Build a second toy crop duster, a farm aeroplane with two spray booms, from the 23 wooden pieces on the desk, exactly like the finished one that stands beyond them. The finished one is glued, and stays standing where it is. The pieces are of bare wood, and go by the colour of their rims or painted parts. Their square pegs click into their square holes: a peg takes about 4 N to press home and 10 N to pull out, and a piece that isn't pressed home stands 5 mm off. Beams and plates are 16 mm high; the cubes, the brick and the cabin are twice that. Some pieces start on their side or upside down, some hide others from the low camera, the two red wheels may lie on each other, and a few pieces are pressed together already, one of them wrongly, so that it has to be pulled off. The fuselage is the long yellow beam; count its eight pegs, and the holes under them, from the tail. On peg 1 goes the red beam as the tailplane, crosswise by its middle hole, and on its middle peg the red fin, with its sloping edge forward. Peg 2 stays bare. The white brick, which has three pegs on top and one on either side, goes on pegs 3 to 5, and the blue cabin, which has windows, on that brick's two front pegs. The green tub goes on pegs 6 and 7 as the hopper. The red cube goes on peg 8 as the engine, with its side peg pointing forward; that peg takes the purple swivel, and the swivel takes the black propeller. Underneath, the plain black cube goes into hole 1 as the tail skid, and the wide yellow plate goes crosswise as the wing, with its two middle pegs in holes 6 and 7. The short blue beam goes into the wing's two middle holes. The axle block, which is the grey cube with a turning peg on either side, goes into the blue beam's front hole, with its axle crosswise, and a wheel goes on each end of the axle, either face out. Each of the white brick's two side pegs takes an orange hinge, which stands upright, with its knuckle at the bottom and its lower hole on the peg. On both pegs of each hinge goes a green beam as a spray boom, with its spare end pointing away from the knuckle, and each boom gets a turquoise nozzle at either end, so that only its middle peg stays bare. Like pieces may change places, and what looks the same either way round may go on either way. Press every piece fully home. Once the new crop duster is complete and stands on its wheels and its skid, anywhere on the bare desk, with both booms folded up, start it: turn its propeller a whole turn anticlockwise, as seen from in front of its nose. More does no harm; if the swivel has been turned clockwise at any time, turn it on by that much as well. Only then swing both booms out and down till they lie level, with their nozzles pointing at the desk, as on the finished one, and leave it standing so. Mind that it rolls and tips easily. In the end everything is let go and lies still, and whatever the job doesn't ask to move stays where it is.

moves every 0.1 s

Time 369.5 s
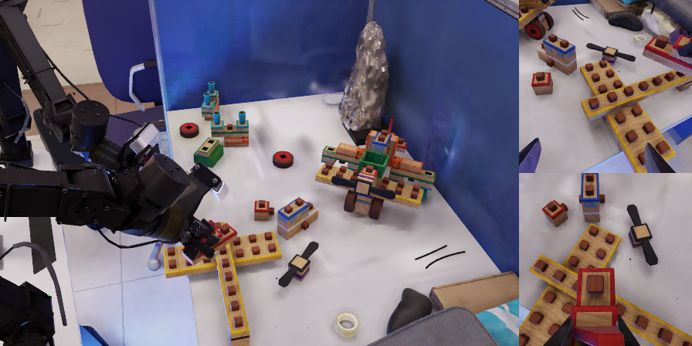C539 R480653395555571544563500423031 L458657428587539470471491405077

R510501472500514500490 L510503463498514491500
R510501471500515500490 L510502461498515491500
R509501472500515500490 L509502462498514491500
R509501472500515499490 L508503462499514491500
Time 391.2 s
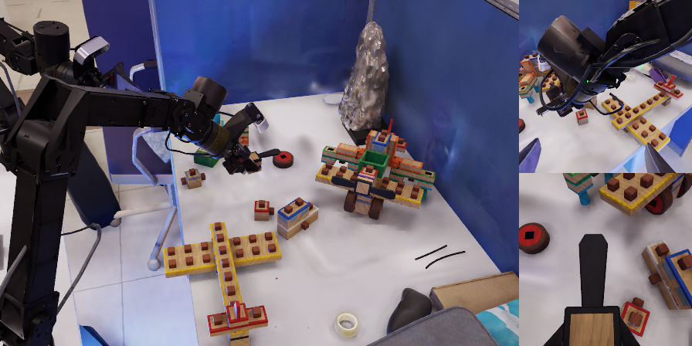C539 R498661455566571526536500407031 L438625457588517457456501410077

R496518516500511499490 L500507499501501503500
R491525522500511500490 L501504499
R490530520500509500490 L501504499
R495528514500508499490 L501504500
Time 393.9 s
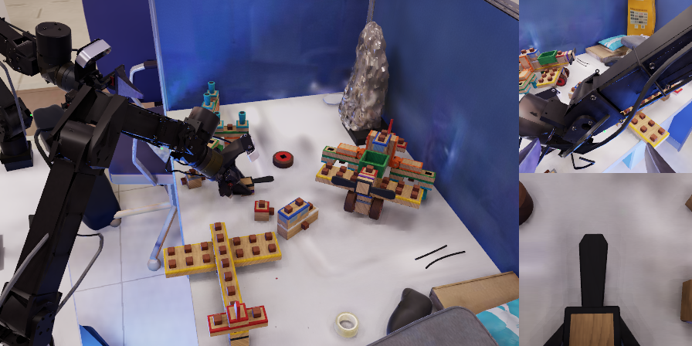C539 R494686464569571514520500402031 L438626457588519456455501411077

R499501501
R499501501501501500490
R499501501501501500516
R499501501501500500516
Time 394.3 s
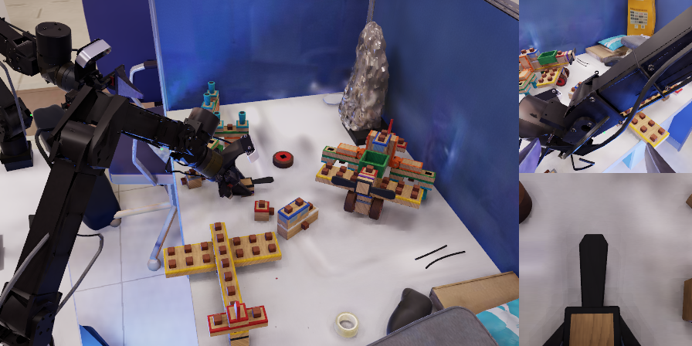C539 R494686465569571514520500402037 L438626457588519456455501411077

R499500501500500500514
hold
hold
hold
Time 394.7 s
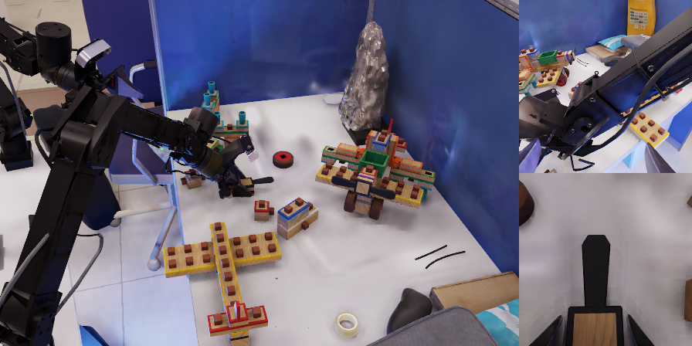C539 R494686465569571514520500402045 L438626457588519456455501411077

hold
R495494499
R489487497
R479473495
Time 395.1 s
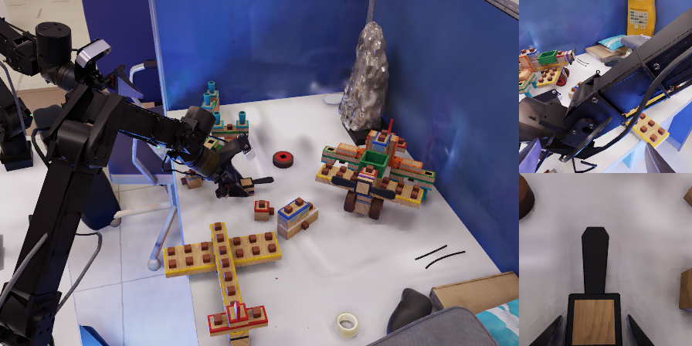C539 R492686464569571513520499402045 L438626457588519456455501411077

R473462494
R481473495
R492489496
R500501496
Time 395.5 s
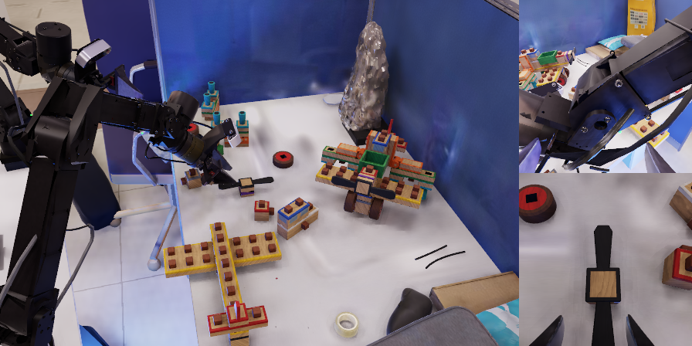C539 R485676464569571515521500402045 L438626457588519456455501411077

R501500497
R501499498
R501499498
hold
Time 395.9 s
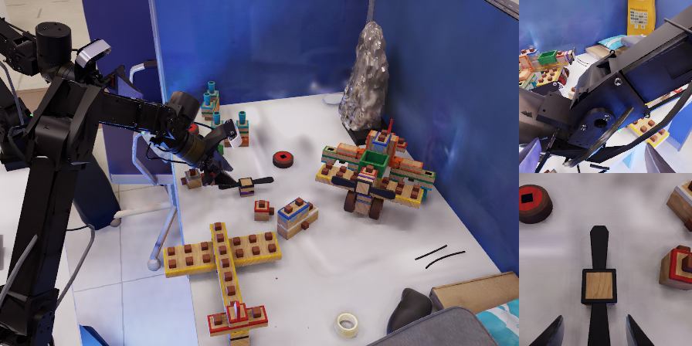C539 R486676463569571514520500402045 L438626457588519456455501411077

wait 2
R507498486500505502500
R514498474500510505500
R517498470500512506500
R510499481500508505500
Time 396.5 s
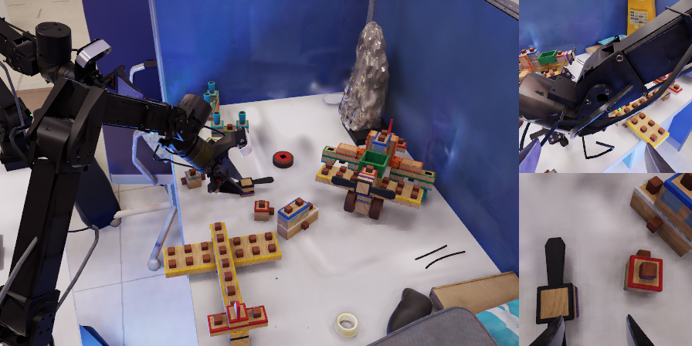C539 R491676454567574505508499400045 L438626457588519456455501411077

R505499488501505505508
R504498490501504505508
R506498488501505505505
R506498489501505504500
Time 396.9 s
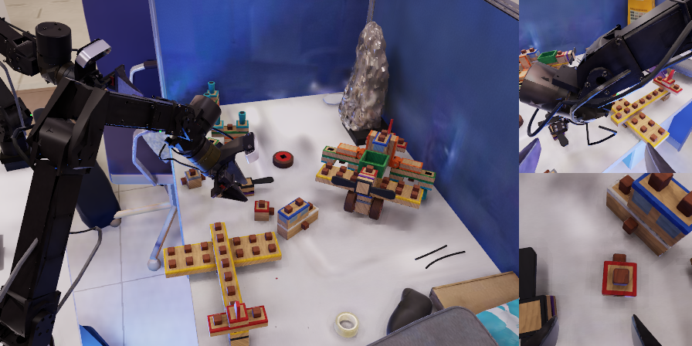C539 R493675449564577500501499400053 L438626457588519456455501411077

R504499492501503503500
R502499495501502503500
R502499496501502503500
R502499496501502503500
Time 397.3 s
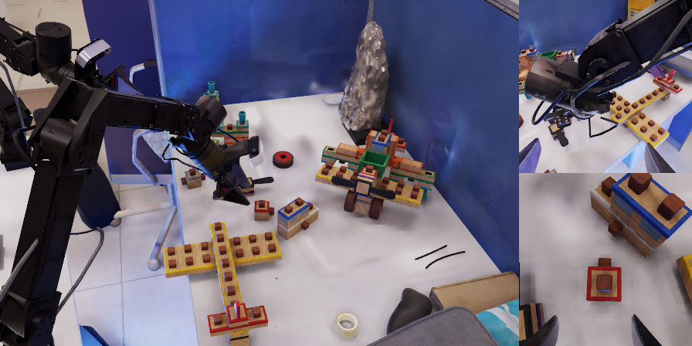C539 R494675446562578497497499400053 L438626457588519456455501411077

R502499496501502502500
R502500496501502502500
hold
hold
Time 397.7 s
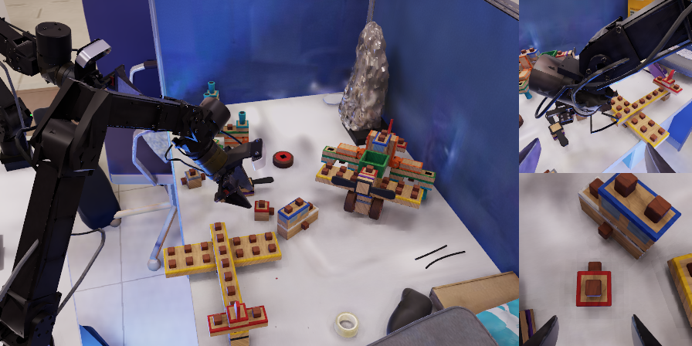C539 R495675444561579496494499400053 L438626457588519456455501411077

R499499503
R499499503
R499499502
hold
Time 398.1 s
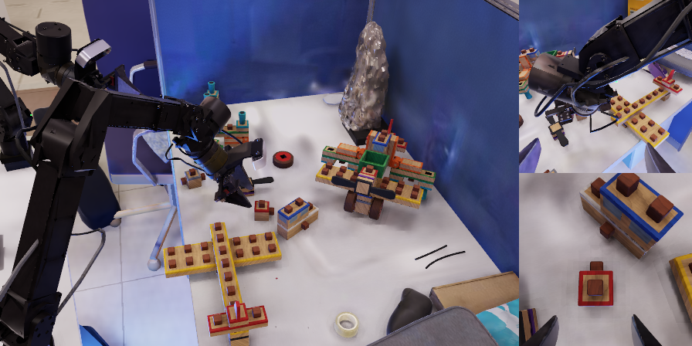C539 R495675444561579496495500400053 L438626457588519456455501411077

hold
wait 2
R506508500
R511516500
R512518501
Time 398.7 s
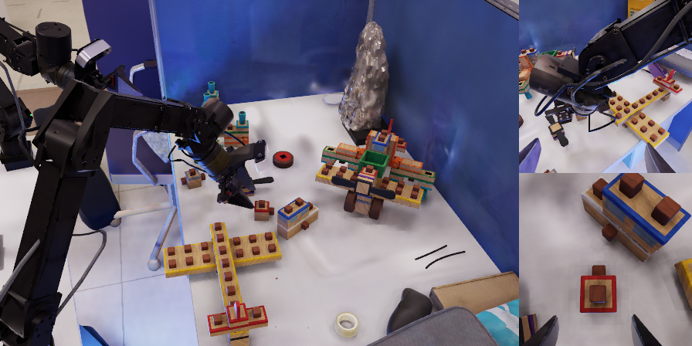C539 R497677445561579497494501400053 L438626457588519456455501411077

R510519499
R509516500
R507515500
R506513500
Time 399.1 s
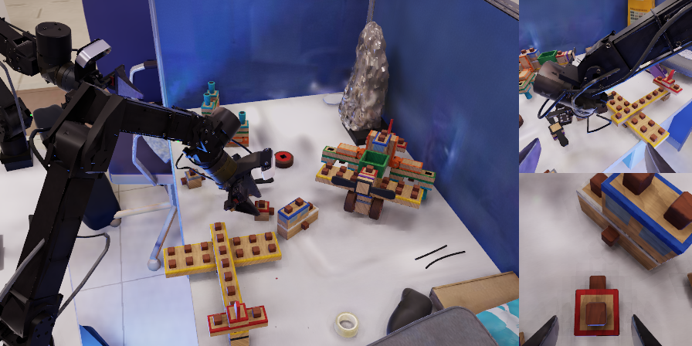C539 R500681445561579497494501400053 L438626457588519456455501411077

R506511500
R505511499
R505511500
R506511500
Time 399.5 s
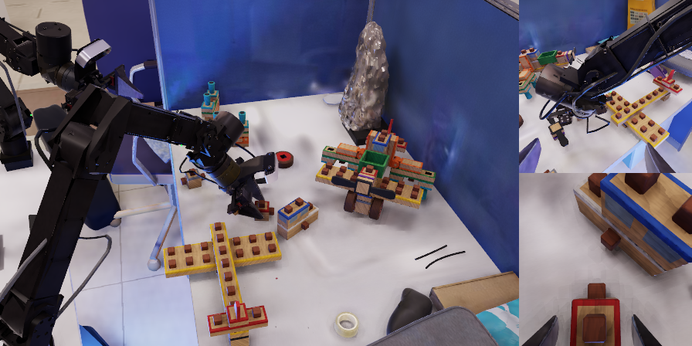C539 R501684444561579497494501400053 L438626457588519456455501411077

R504510500
R502506500500499500493
R501504500500499500493
R501504500499499500495
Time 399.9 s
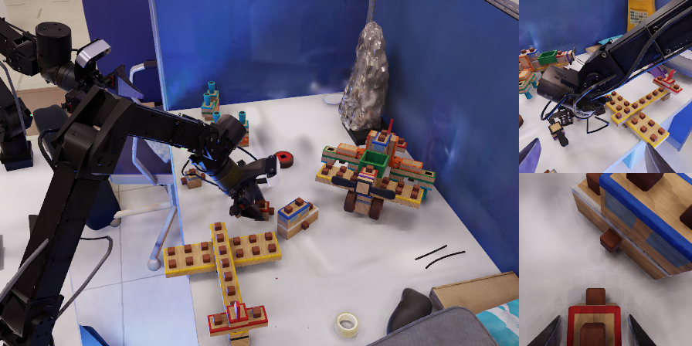C539 R502685444561580497494501400047 L438626457588519456455501411077

R501503499
R501503499
R501503500
R501503500500500500460
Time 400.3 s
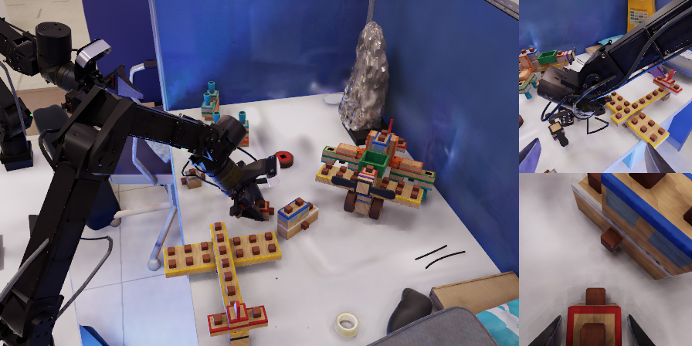C539 R502686444560580497495500400040 L438626457588519456455501411077

R501501500500500500460
R500500500500500500468
R500500500500500500470
R500500500500500500470
R500500500500500500470
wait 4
R500486500 L511511501501496506500
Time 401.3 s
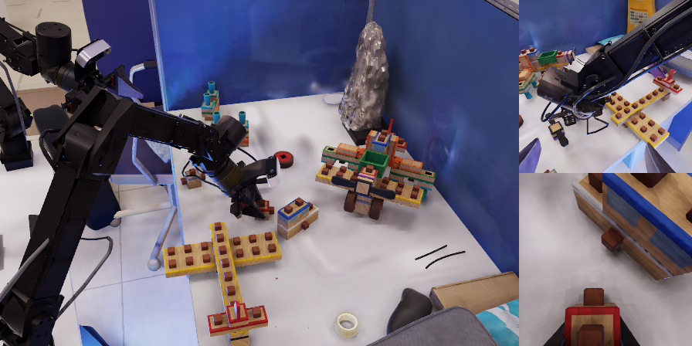C539 R502686444560580497495500400031 L438626456588520456455500410077

R500473499 L523521503502492512500
R500472499 L521522505502492512500
R497469491 L520520506501492512495
R494470481500500500490 L522520505501492512495
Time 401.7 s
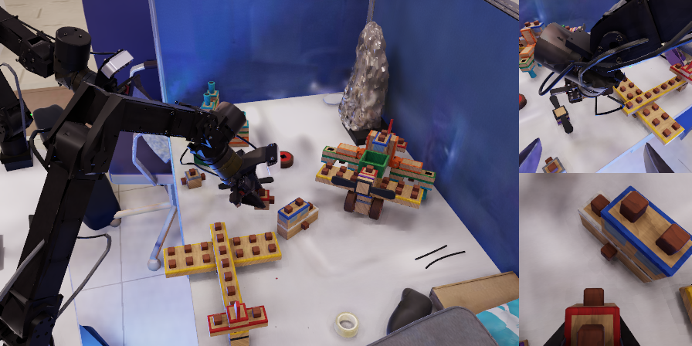C539 R502676443561579497495500400031 L447634457587534465464497407074

R494470479 L522521505501491513500
R493472476501500499490 L520521505501491512500
R491476472501499499490 L520520505501492512500
R490475470 L520521506501492512500
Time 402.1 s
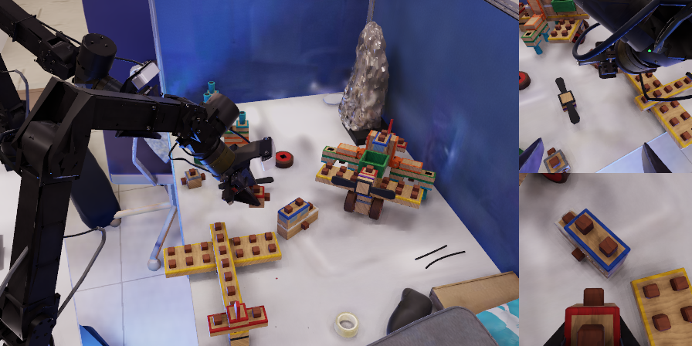C539 R499666433562579498495501400031 L455641458584548473473493404072

R495480480502500498490 L513516505501494509500
R494481480 L513516504501493509493
R492480476501499499490 L517517504502493510493
R491474471 L520520506502492512500
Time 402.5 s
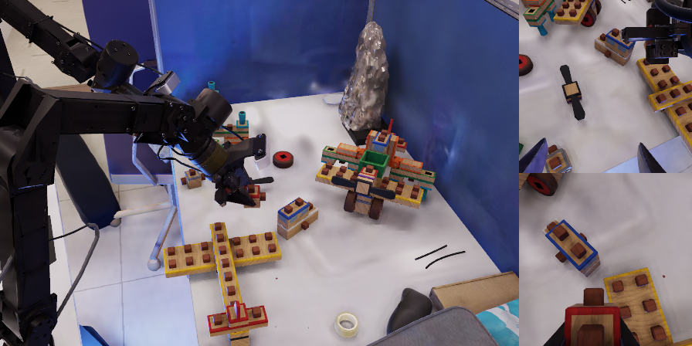C539 R497658425563577500495503400031 L462647459579558480481492402066

R494481479501500499490 L512516506502494509500
R493483479 L512516505501493509500
R491482475501499500490 L516517504502493511500
R491476469 L519521506502491513500
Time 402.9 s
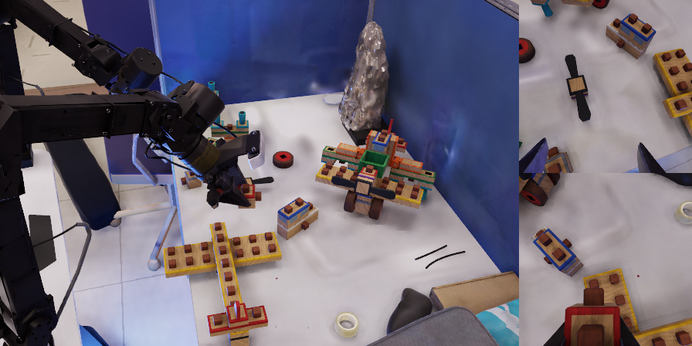C539 R495650416564577501495505400031 L468653459572568487490492401066

R493482479501500499490 L511517506502493510500
R495494491 L513519506502493511493
R497501498 L521522506502491514493
R498501499 L518522507502492512500
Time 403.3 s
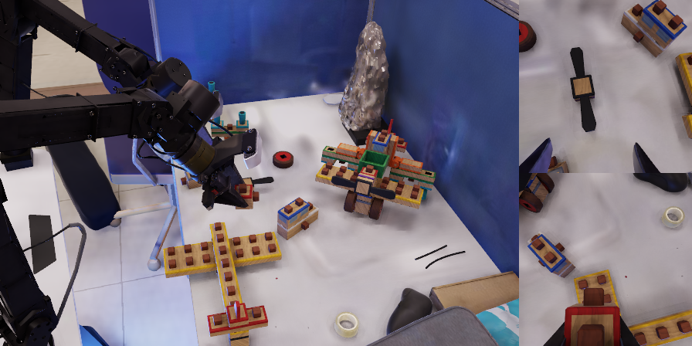C539 R494647412565576501495506400031 L475658460565576493498492400060

L514524508503491514500
L516521506503491513500
L516521506503492513500
L506515506502495509500
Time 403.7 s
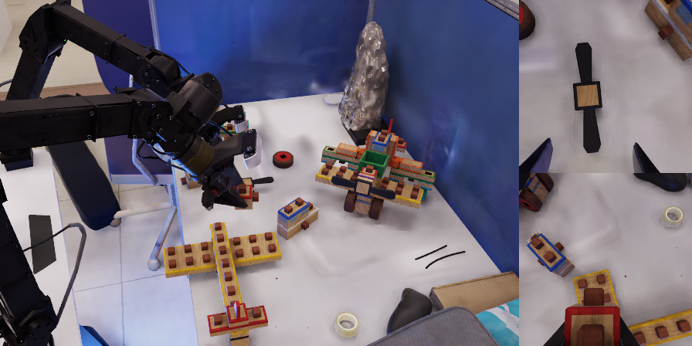C539 R493647412565576501495506400031 L483667461551586501509495401060

L504511506502495508494
L506509504502495507494
L506511505502495507500
L503511506502496507500
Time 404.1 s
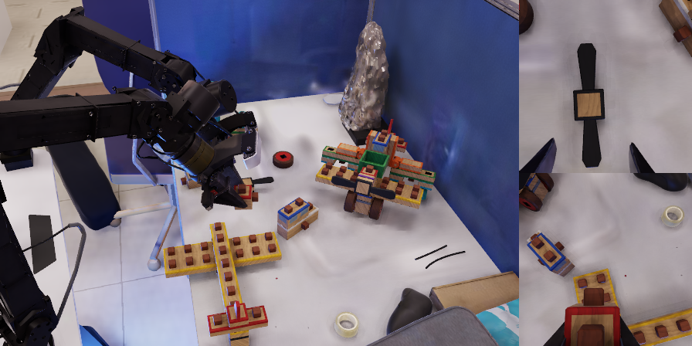C539 R493647412565576501495506400031 L487671462545589503515496401054

L502508505502497506500
L502507504502497505500
L501507503502497505500
L501507504502497505500
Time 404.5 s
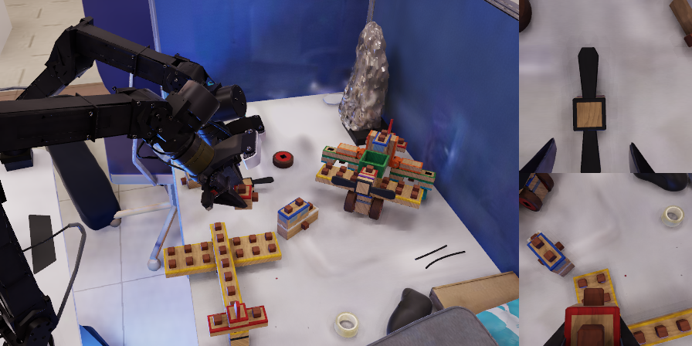C539 R493647412565576501495506400031 L489673462540591505517498402054

L501506505502498504500
L499504505502498503500
L497502503502499502500
L497501502
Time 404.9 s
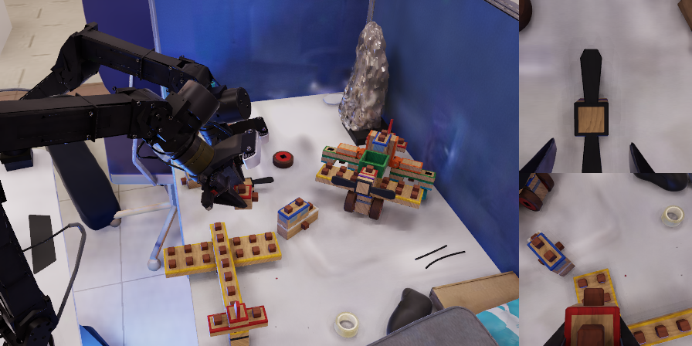C539 R493647412565576501495506400031 L490674463538592506519498402054

L497501502
L497501502
L497500502
L498501502
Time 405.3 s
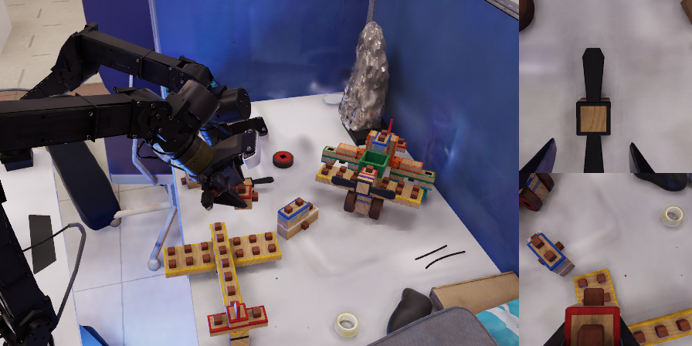C539 R493647412565576501495506400031 L489674463538592507519499402054

hold
hold
hold
L503510500
L506518501
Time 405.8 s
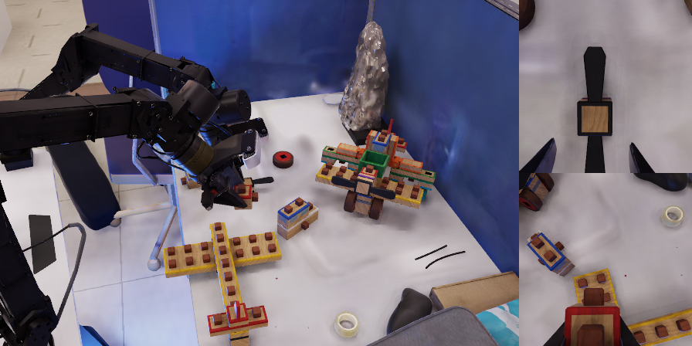C539 R493647412565576501495506400031 L489676463537592508519500402054

L507520501
L507517502
L507513502
L506511501
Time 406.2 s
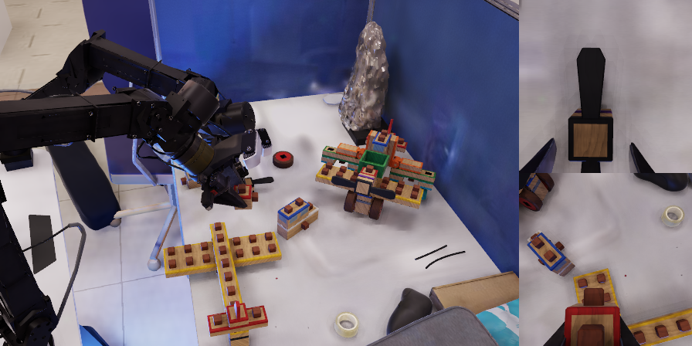C539 R493647412565576501495506400031 L491682464537593508520500402054

L505510501
L505509501
L504508501
L504507501
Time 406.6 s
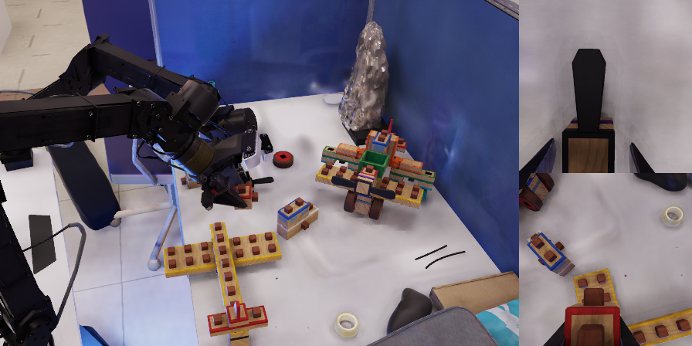C539 R493647412565576501495506400031 L492685464537593508520501402054

L505506501
L504505501
L503503501499501500491
L503499500499501499491
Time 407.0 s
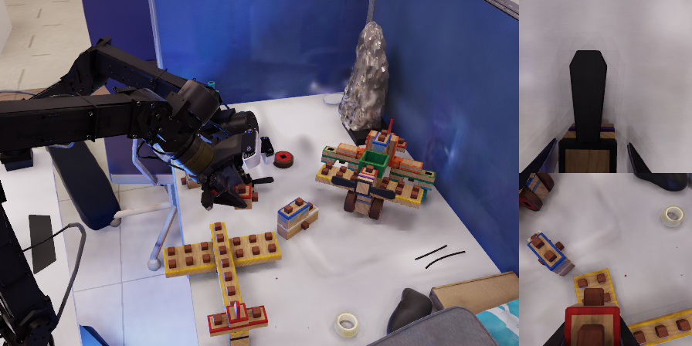C539 R493647412565576501495506400031 L492687464537593508520501402051

L503499500499501499495
L502499500
hold
hold
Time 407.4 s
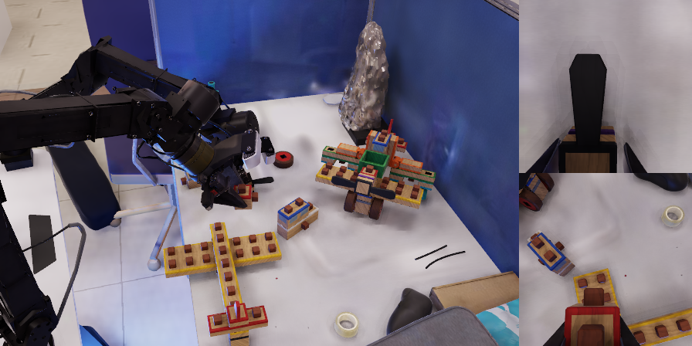C539 R493647412565576501495506400031 L493687464537593508520500402046

L501499499500500500460
L501499499500500500460
L500499500500500500468
L499501500500500501470
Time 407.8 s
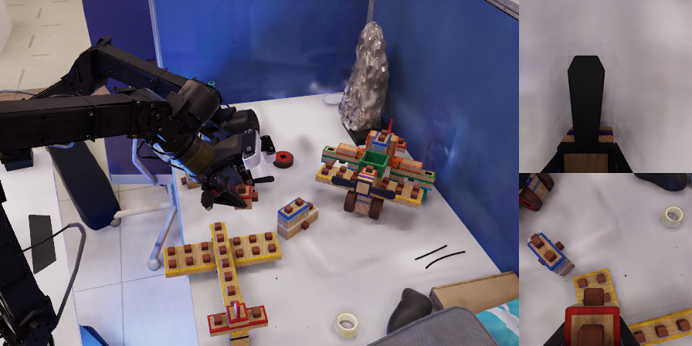C539 R493647412565576501495506400031 L493687464538592507519500402031

L499501500500500501470
L500501500500500500470
hold
hold
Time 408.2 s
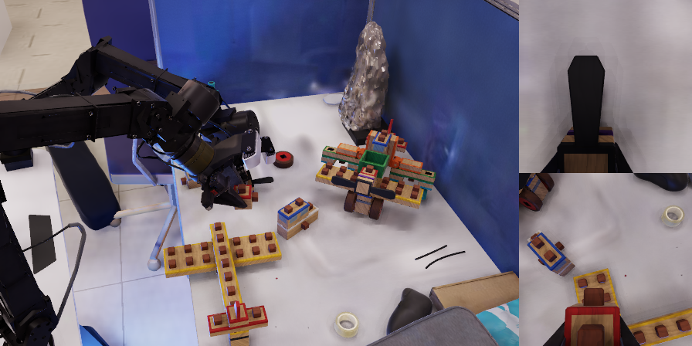C539 R493647412565576501495506400031 L493687464537593508519500402031

hold
hold
R496501506502494496490 L500484500
R491502512505487492490 L499470500
R494499513505489493490 L498472500
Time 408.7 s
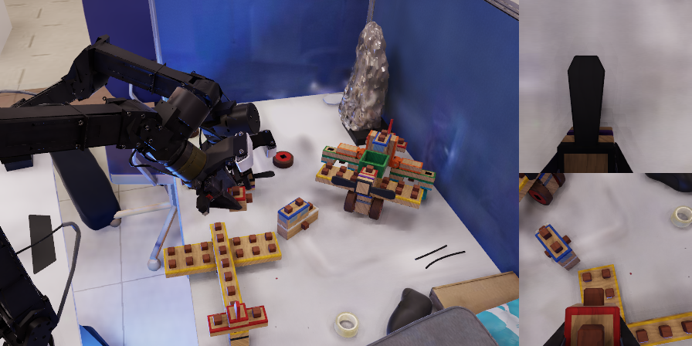C539 R490649413567574509504508400031 L494682464538592507519500402031

R497496514505490492490 L493471501499500501490
R496498513505490492490 L488467501
R494499513506488492490 L488461501498501500490
R496497514506489492490 L487458500497502499490
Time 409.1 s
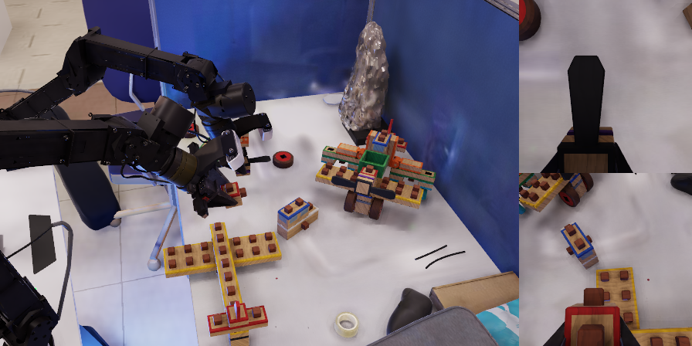C539 R488649417571567521518512402031 L491670465537593506519499402031

R496496515506489491490 L485460500497502500490
R495497515506489491490 L482462501497502501490
R497496511505492493490 L486471501
R497496511505492494490 L486469500497503500490
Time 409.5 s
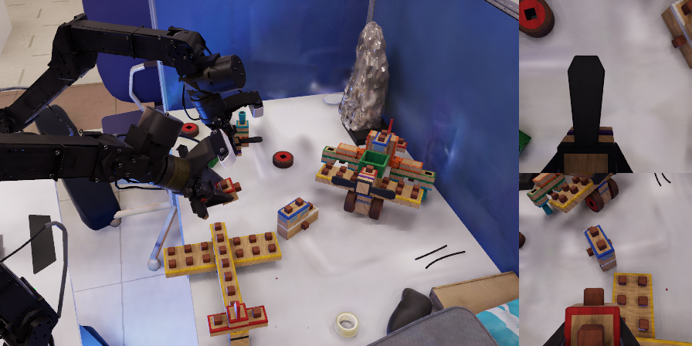C539 R486650420573560533530515406031 L486659465537593502517495402031

R495496512505490493490 L484467500497503500490
R493497514505489492490 L481461501496503500490
R496496512504491493490 L486468502497502500490
R497495512505491493490 L483472501495504501490
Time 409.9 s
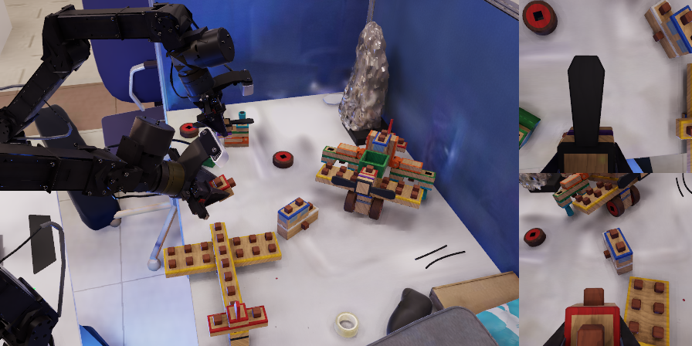C539 R483650423572554543541516410031 L482647465538593497514491401031

R495496512506490493490 L478472500493506501490
R493496514506489492490 L475466500491507501490
R496495511505492494490 L483473499494505500490
R495494513506490492490 L479482497490507501490
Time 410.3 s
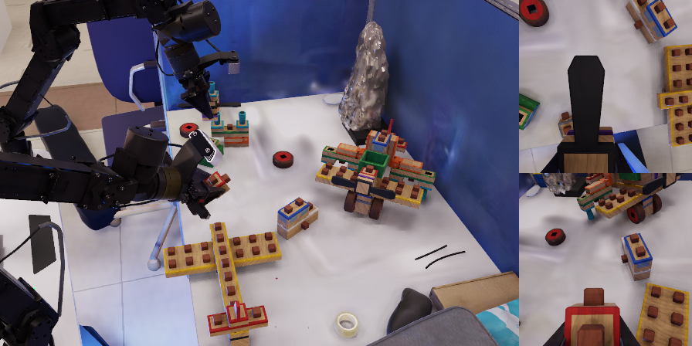C539 R481651427570547553552517416031 L475637465537592487508482402031

R491496516507486489490 L472485495486511501490
R488496519509482487490 L473483493481513499490
R488495520509482487490 L479485492480514497490
R488494520509482487490 L484496487480515499490
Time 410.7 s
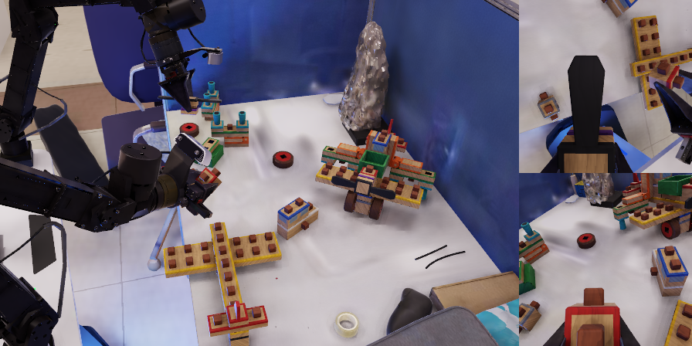C539 R476652433562533571571516431031 L464633464531587461494461408031

R488494520509482487490 L488502486480515499490
R488493518509483487490 L503504482481514499490
R490493515508485489490 L514503480484512498490
R492493512507488490490 L518504480487510498490
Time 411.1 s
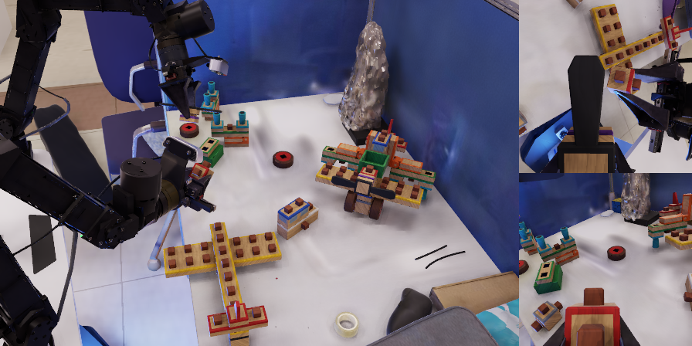C539 R472652438550520584584511447031 L466636458523577440482443420031

R495494508505492493490 L511503487491506499490
R493495509505491493490 L505498494495503499490
R492496510506489492490 L501496497497502499490
R490497511506489492490 L500497498
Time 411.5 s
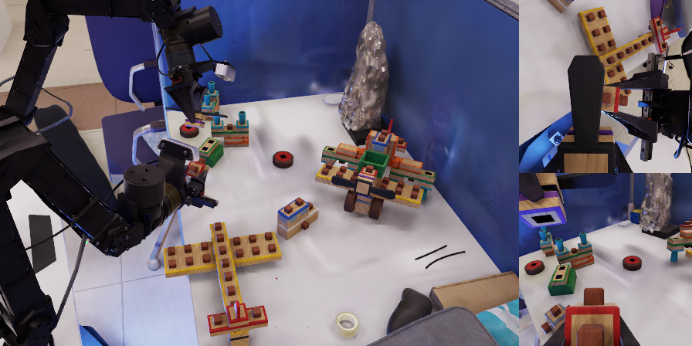C539 R470653442541513590590507458031 L468636456522574436479440423031

R493494507505493494490 L499498498
R495494505504494495490 L499499498
R495496506504493495490 L498498498
R494498507504492494490 L499499499
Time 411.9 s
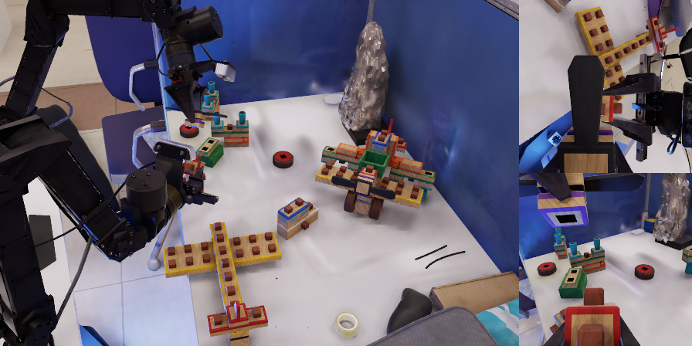C539 R468653444534508594594504466031 L468636456522573435478439424031

R494496507504493494490
R494495507505493494490
R496495505504495495490
R498496502503497497490
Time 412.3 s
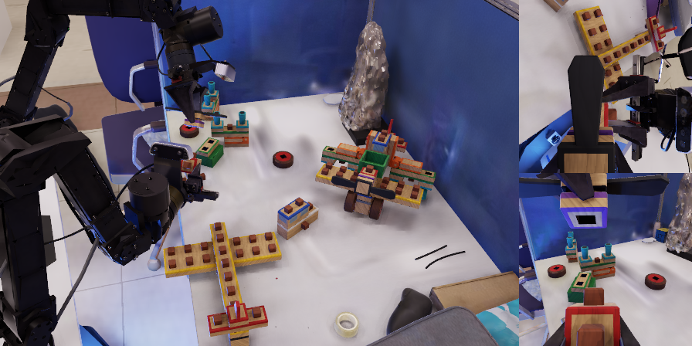C539 R466652446528503596596501472031 L468636456521573435478438424031

R500496501
R500497500
R500497500
R500497500
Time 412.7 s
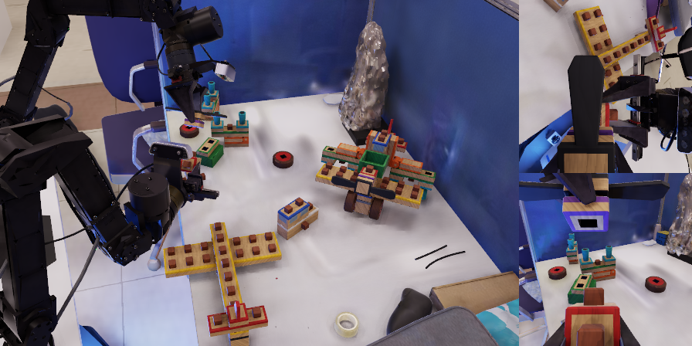C539 R466652446527502596596500473031 L468636456521573435478438424031

hold
hold
hold
hold
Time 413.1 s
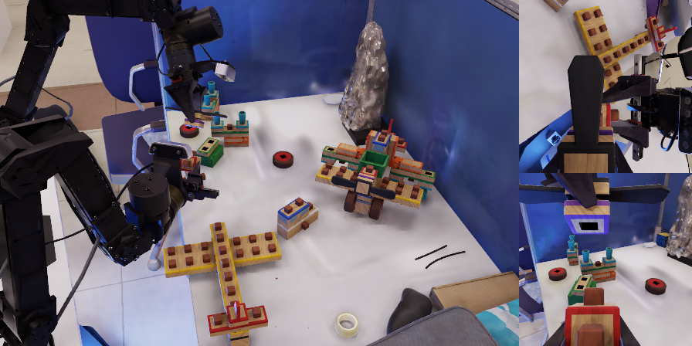C539 R466651446527501596596500473031 L468636456521573435478438424031

L500507494
L499513490
L499513488
L501506490
